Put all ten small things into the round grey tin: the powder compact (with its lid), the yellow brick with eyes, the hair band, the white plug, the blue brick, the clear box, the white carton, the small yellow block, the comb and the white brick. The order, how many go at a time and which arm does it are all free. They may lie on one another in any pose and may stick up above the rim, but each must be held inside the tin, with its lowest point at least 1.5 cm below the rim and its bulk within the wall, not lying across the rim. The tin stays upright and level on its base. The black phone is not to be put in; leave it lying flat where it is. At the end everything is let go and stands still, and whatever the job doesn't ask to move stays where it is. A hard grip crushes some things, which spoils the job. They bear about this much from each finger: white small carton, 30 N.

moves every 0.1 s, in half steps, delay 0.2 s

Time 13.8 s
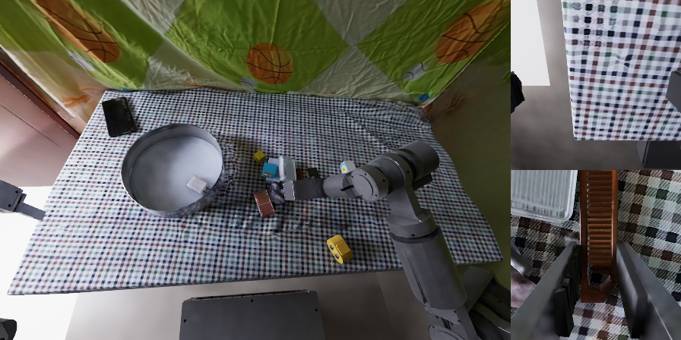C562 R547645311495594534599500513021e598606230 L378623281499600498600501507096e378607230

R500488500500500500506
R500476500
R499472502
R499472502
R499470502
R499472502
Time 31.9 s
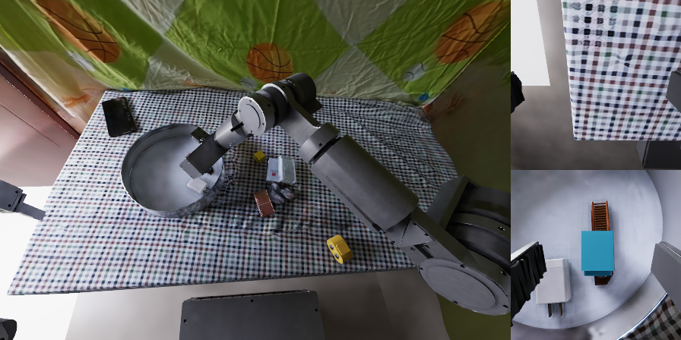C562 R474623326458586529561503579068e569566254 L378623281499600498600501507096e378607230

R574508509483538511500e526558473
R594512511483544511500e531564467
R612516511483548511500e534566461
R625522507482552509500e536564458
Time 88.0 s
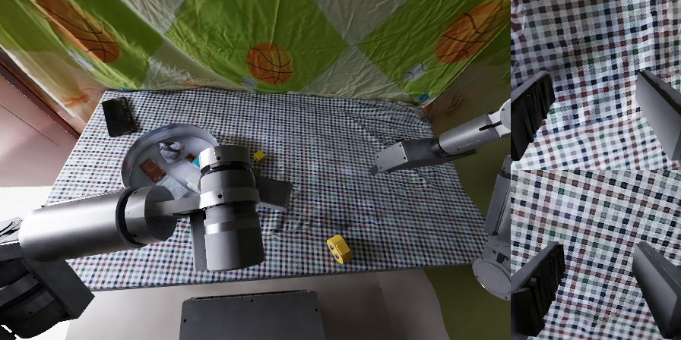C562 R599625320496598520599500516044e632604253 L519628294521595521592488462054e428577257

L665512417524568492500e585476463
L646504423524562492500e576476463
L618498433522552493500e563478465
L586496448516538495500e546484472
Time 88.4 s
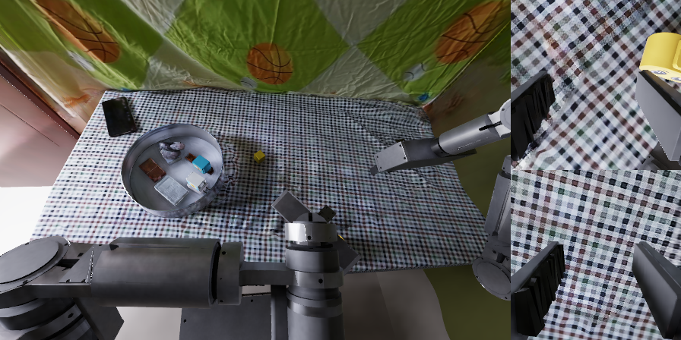C562 R599625320496598520599500516044e632604253 L555631277539590522559494420054e445573250

L550496470511522497500e527490483
L517498489504508500500e510496494
hold
hold
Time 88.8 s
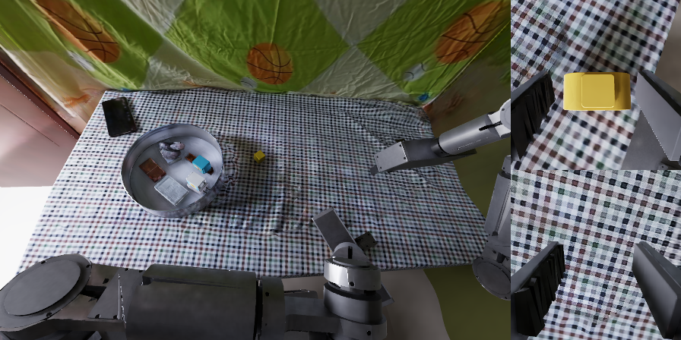C562 R599625320496598520599500516044e632604253 L567630270545587521543500410054e453570246

hold
hold
L502512501500500500533
L504524502500500500533
L502528501500500500510
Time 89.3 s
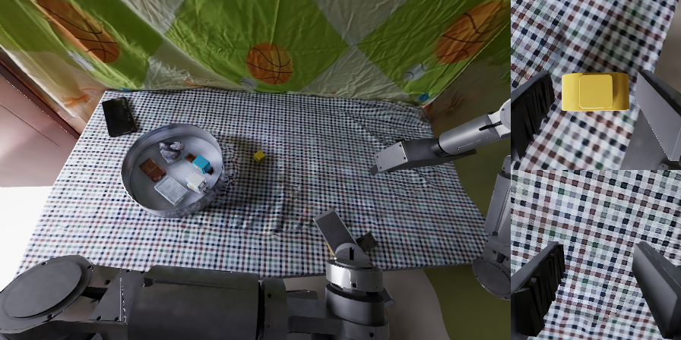C562 R599625320496598520599500516044e632604253 L568631270545587521543500410065e453570246

L500518500
L500516500e498494508
L500522500e498492508
L498522504
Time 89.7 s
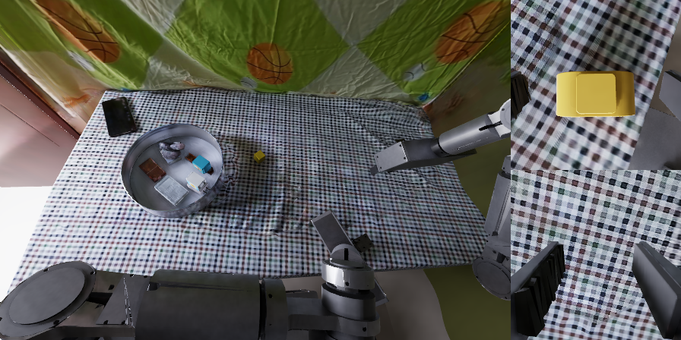C562 R599625320496598520599500516044e632604253 L568635270545587521543500410087e453571244

L500520500
L498518499
L498518499
L500516500
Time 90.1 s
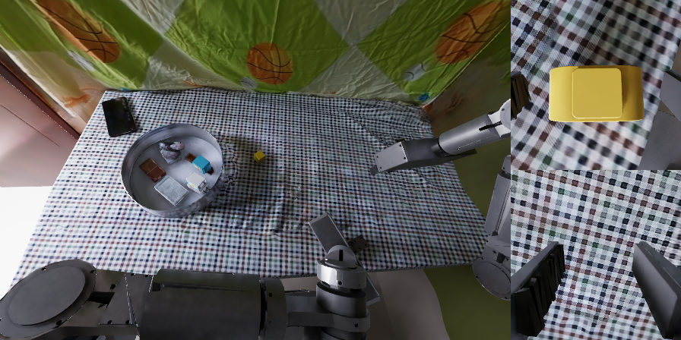C562 R599625320496598520599500516044e632604253 L568640270545587521543500410087e453571245

L500514500e502492505
L500510500e500490509
L498508504
L500508500
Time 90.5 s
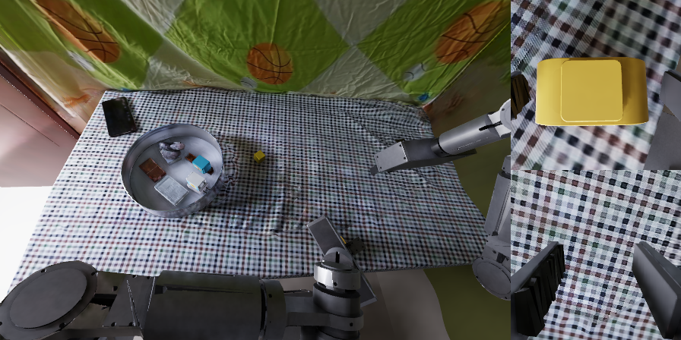C562 R599625320496598520599500516044e632604253 L568643270545587521543500410087e454571244

L500506500
L500504500500498500495
L500502500500500500495
L500500500500500500491
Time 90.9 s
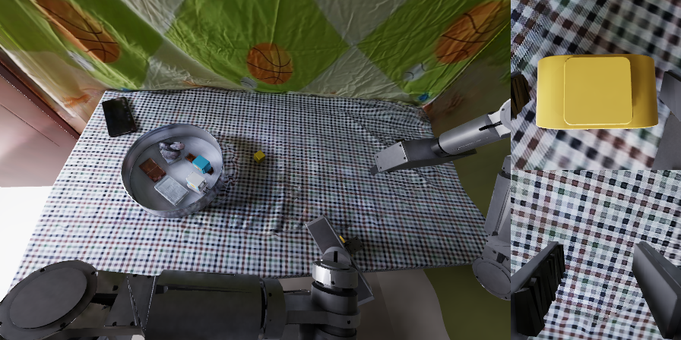C562 R599625320496598520599500516044e632604253 L568644270545587522543500410084e454571245

L500500500500500500491
L500500500500500500491
L500500500500500500491
L500500500500500500491
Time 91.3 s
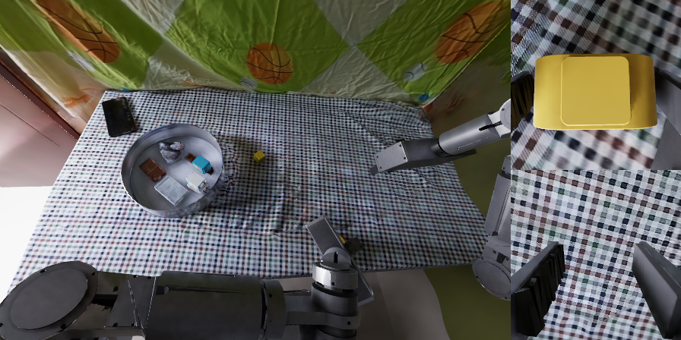C562 R599625320496598520599500516044e632604253 L568644270545587522543500410073e454571244

L500500500500500500491
L500500500500500500491
L500500500500500500491
L500500500500500500495
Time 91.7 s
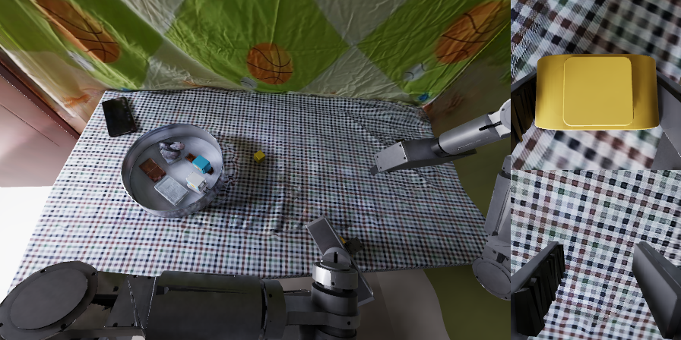C562 R599625320496598520599500516044e632604253 L568644270545587522543500410063e454571244

L500500500500500500495
L500488500500500500495
L500476500500500500505
L500472500e496480521
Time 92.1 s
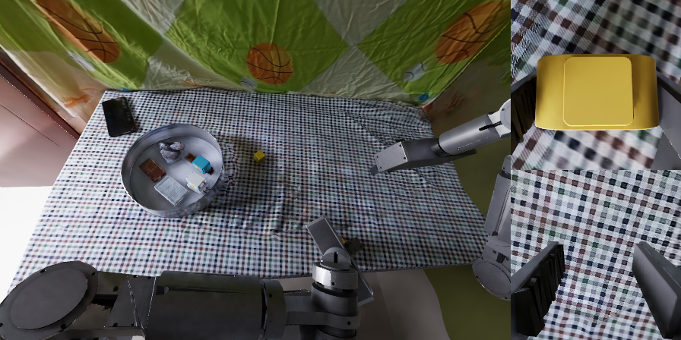C562 R599625320496598520599500516044e632604253 L568644270545587522543500410063e454571245

L500484500e498484517
L498496504
hold
hold
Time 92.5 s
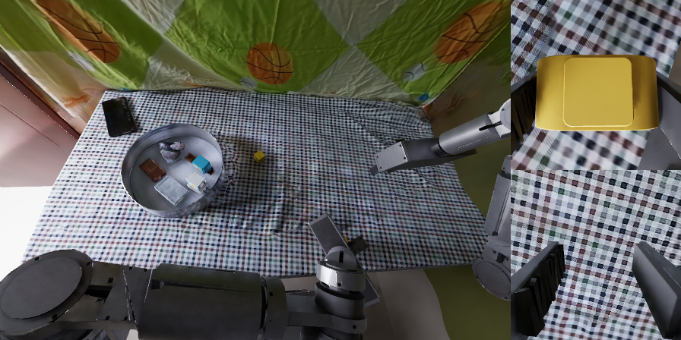C562 R599625320496598520599500516044e632604253 L568640270545587522543500410063e453568247

hold
L490498515499498502500e493502505
L456494558498490504500e473506522
L411488609496482507500e442510542
L367480651495476509500e418512554
L326468678495470509500e396512561
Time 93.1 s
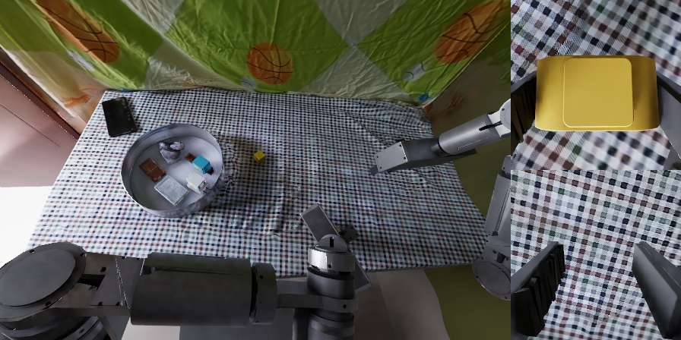C562 R599625320496598520599500516044e632604253 L561639279542588523548500412063e448569251

L294456688493466510500e381510560
L272446681492466507500e376506552
L263438660493466505500e371504543
L268436634495468504500e381500533
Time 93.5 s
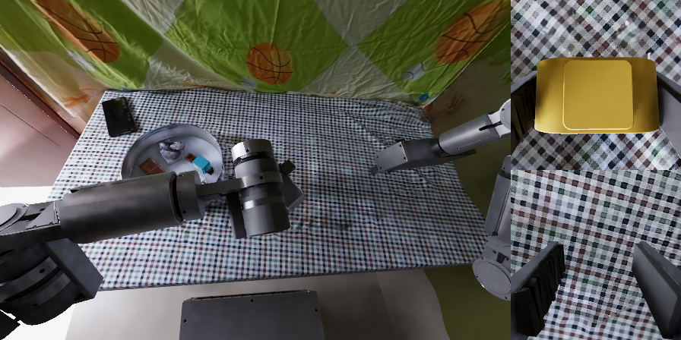C562 R599625320496598520599500516044e632604253 L522631316529592526566501425063e427571262

L295442603496474503500e397498521
L340454570497480501500e421496513
L404470538497488501500e453496507
L463488515e483498502
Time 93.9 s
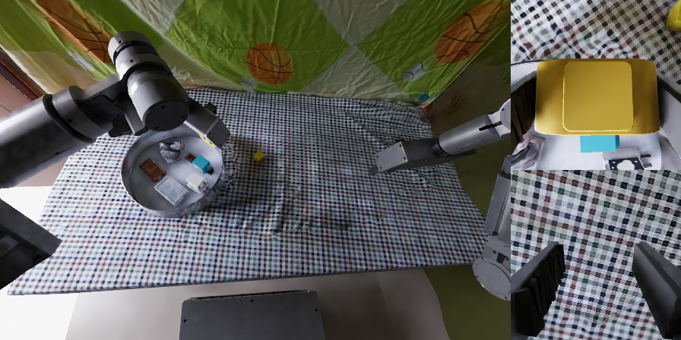C562 R599625320496598520599500516044e632604253 L476619341520594528580500440063e404571269

L494498503
hold
hold
hold
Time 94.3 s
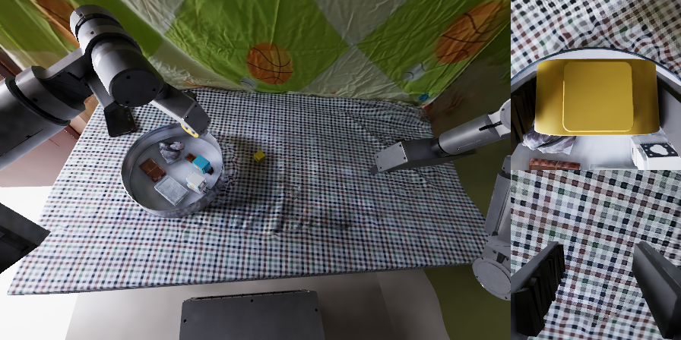C562 R599625320496598520599500516044e632604253 L467616344519594528582500443063e399572269

L502542501e500520487
L500622500e502552465
L497640494e503558459
L496572491e500530478
L498516495
hold
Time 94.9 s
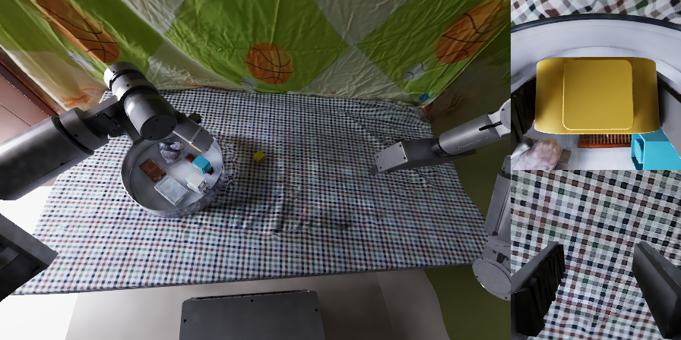C562 R599625320496598520599500516044e632604253 L467637344519594528582500443063e400579264

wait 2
L500512500
L500524500
L500522500
L500516500
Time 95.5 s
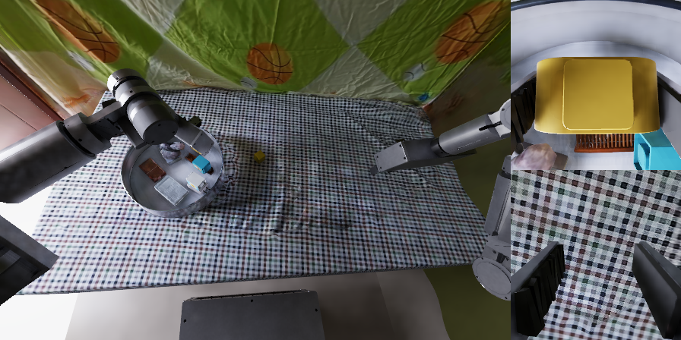C562 R599625320496598520599500516044e632604253 L467639344519594528582500443063e400580263

L500508500500500500514
L501502498500500500513
L501500498500500500505
hold
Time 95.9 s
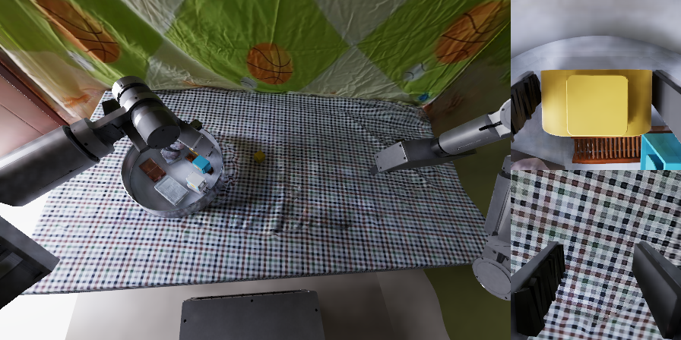C562 R599625320496598520599500516044e632604253 L467641344519594528582500443073e400580263

hold
hold
L500488500
L500476500
L501472503
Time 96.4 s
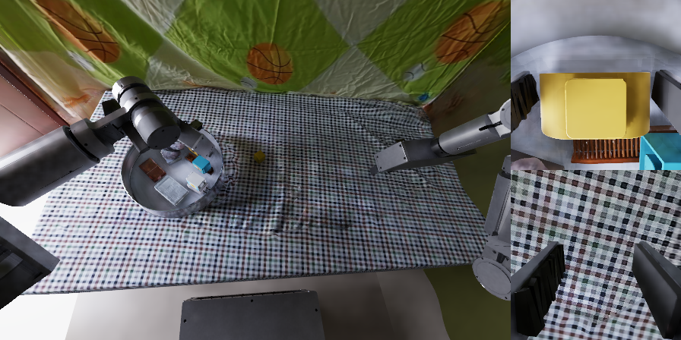C562 R599625320496598520599500516044e632604253 L467641344519594528582500443076e400580263

L499472502
L500472500
L500472500
L502472501
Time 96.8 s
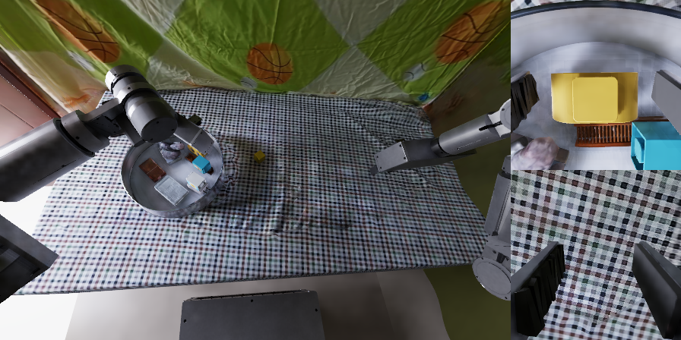C562 R599625320496598520599500516044e632604253 L467635344519594528582500443076e400579264

L501470503
L499470502
L500472500
L500472500
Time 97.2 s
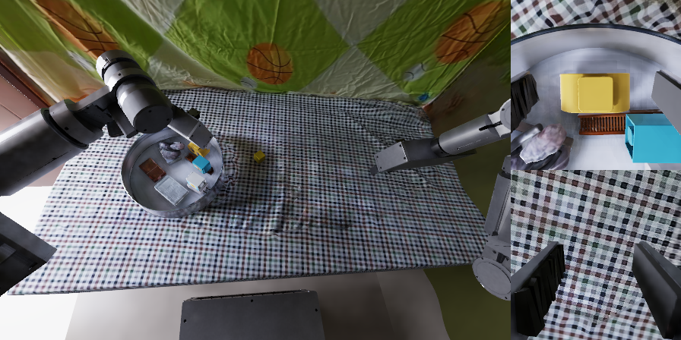C562 R599625320496598520599500516044e632604253 L467628344519594528582500443076e399576266

L502472501
L501478503500500500495
L499484502500500500495
L500490500501500498491
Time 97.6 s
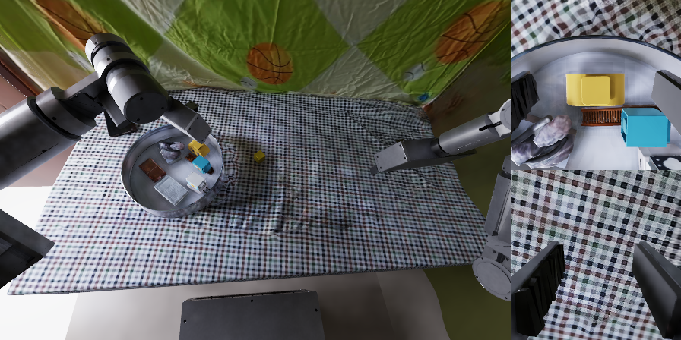C562 R599625320496598520599500516044e632604253 L467623344519594528582500443074e399575267

L500496500501500498491
L500500500500500500491
L500500500500500500491
L500500500500500500491
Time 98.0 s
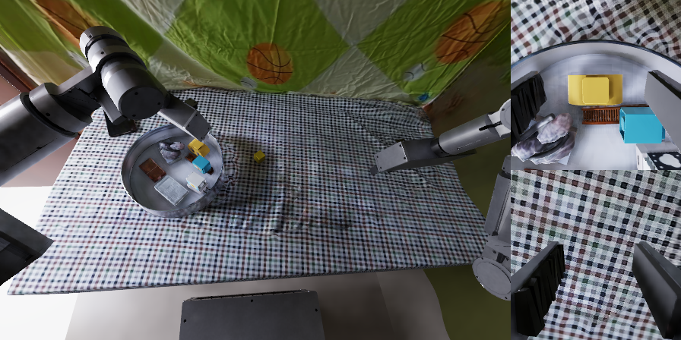C562 R599625320496598520599500516044e632604253 L467622344520594528582500443064e399574267

L500500500500500500491
L500500500500500500494
hold
hold
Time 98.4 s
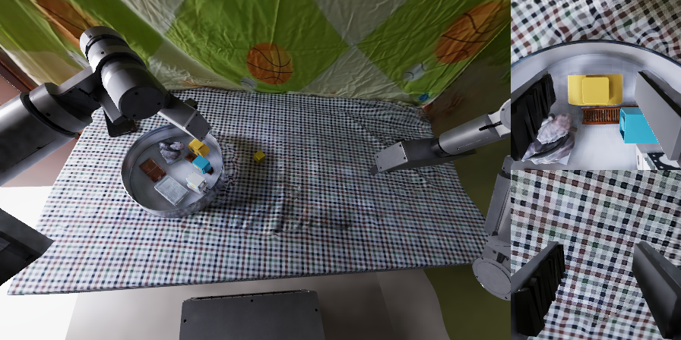C562 R599625320496598520599500516044e632604253 L467622344520594528582500443052e399574267

hold
L530504500501504498500e519500499
L603514497506518492500e559498495
L677520489511532488500e600496487
L709518476514536487500e619492479
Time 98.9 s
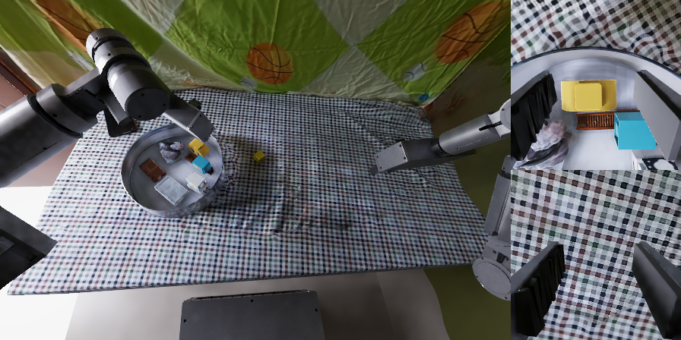C562 R599625320496598520599500516044e632604253 L477623345524593529579499438051e406574266

L692510469515534488500e609492473
L627504474511522492500e570494478
L549502485504508497500e527498492
L508500497
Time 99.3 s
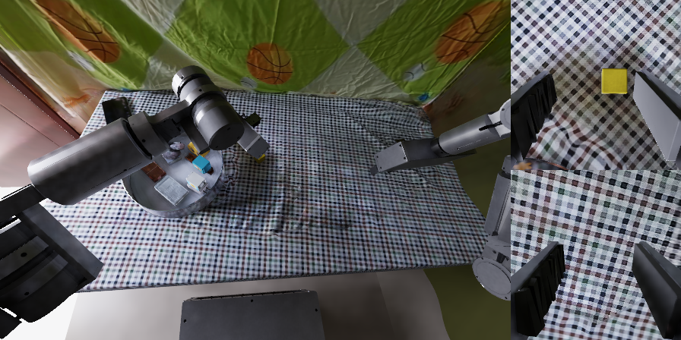C562 R599625320496598520599500516044e632604253 L512626341538587531564500423051e423573263

hold
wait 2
L500512500
L500524500
L500530500
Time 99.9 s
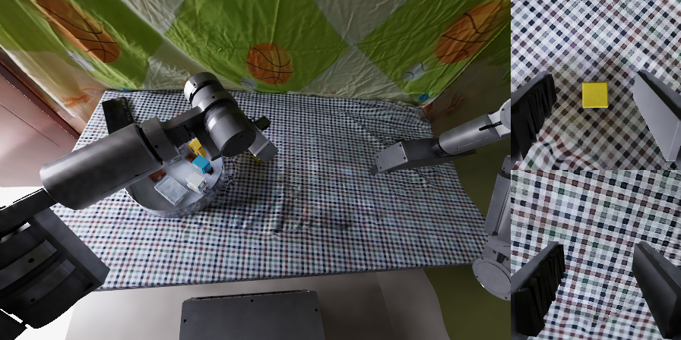C562 R599625320496598520599500516044e632604253 L515626340539587531562500422051e427573262

L500530500
L501528498
L501524498
L500524500
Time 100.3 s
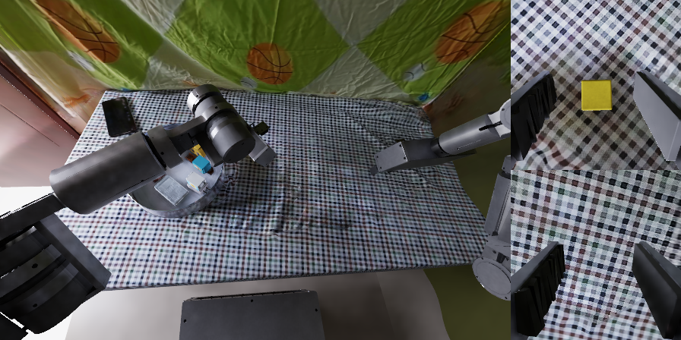C562 R599625320496598520599500516044e632604253 L515633340539587531562500422051e427574261

L500526500
L500524500
L500522500
L500520500
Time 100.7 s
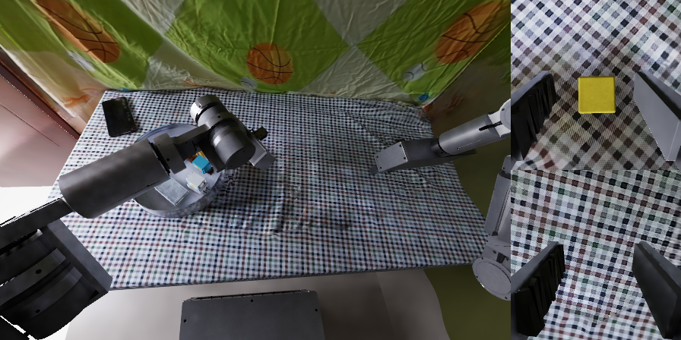C562 R599625320496598520599500516044e632604253 L515637340539587531562500422051e428575260

L501518498
L501514498
L500514500
L500512500
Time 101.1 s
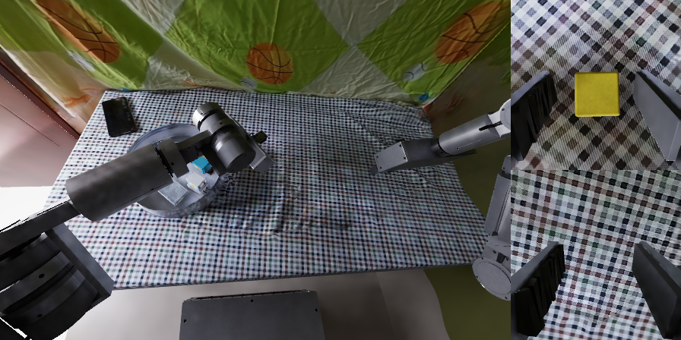C562 R599625320496598520599500516044e632604253 L515641340539587531562500422051e429576259

L501510498e494498503
L501510498e493498505
L496506503
L497502501500500500472
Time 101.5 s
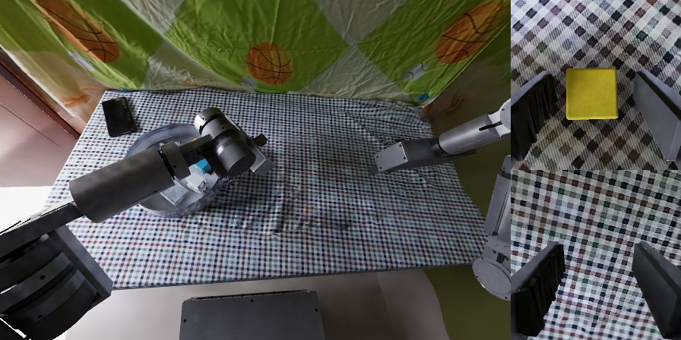C562 R599625320496598520599500516044e632604253 L516644339539587531562500422051e429576259

L500500500500500500472
L500500500500500500489
hold
hold
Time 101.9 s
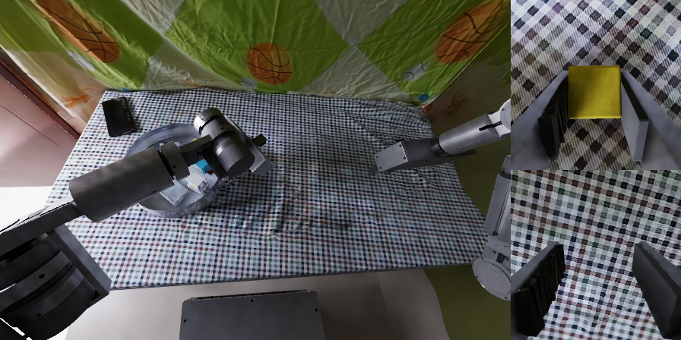C562 R599625320496598520599500516044e632604253 L515644340539587531562500422027e428576259

hold
L500488500500500500507
L500476500
L500472500
L500484500
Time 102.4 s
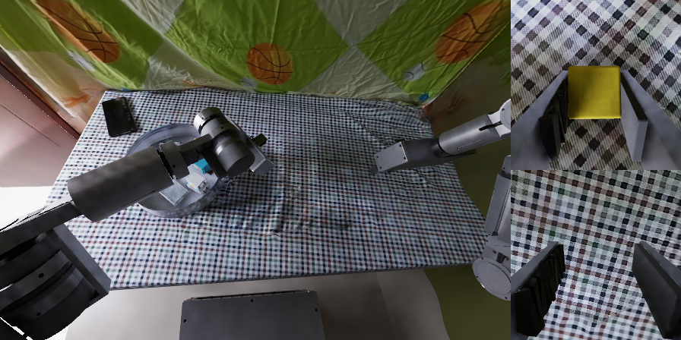C562 R599625320496598520599500516044e632604253 L515642339539587531562500422026e428575259

L501496503
hold
hold
hold
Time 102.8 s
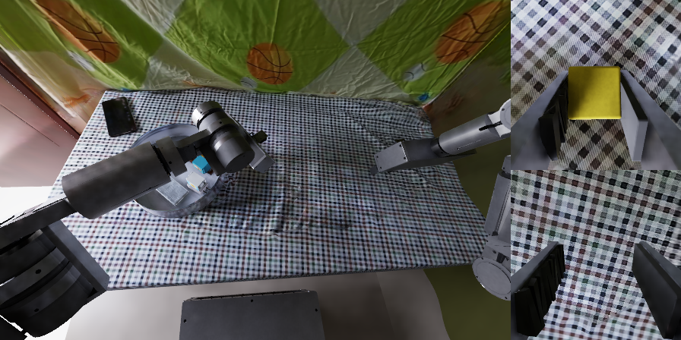C562 R599625320496598520599500516044e632604253 L515640340539587531562500422026e427575260

hold
L494496499e490504502
L476482494496502498500e469508507
L454464489493506496500e445510514
L435446486493508496500e428512517
L420434485495510497500e417510516
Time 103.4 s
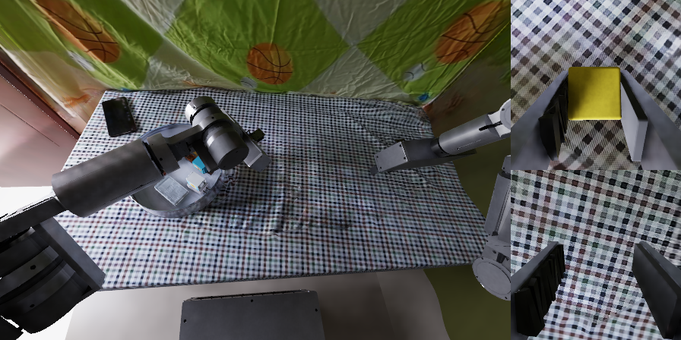C562 R599625320496598520599500516044e632604253 L512637338540587529561498421026e423576261

L412428483496512498500e414508514
L414430482500510500500e421506508
L429442485503508499500e435506504
L455466492e459504501
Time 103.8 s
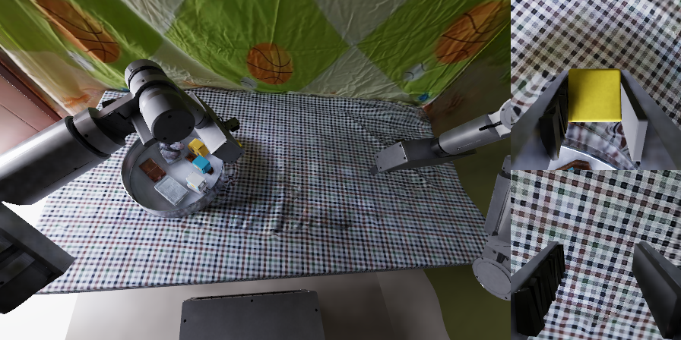C562 R599625320496598520599500516044e632604253 L495623334543587522554494416026e407578264

L481488497e484500501
L496498498
hold
hold
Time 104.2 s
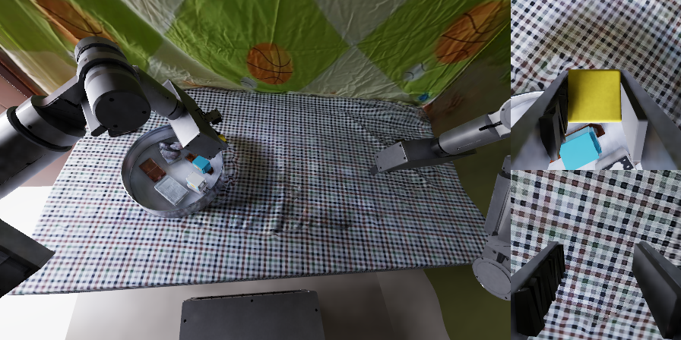C562 R599625320496598520599500516044e632604253 L487616333544587522552495414026e396579264

hold
L464522495500504500500e466514491
L387566479504516500500e391542463
L328592462510522503500e336554434
L354574460507516504500e365536439
L434532479501506503500e441514471
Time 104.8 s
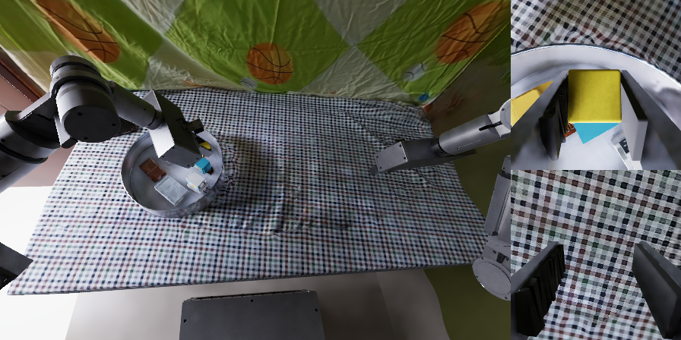C562 R599625320496598520599500516044e632604253 L467627328546586520542499409026e384584259

L486506497
hold
hold
hold
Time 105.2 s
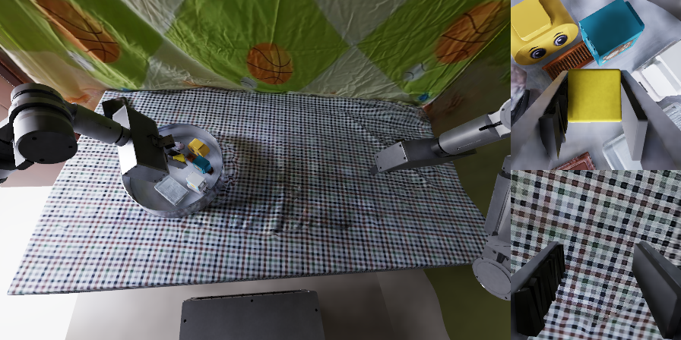C562 R599625320496598520599500516044e632604253 L458632325546587519540500408026e371587253

L500512500
L500524500
L501530498
L501528498
L498528499
L498528499
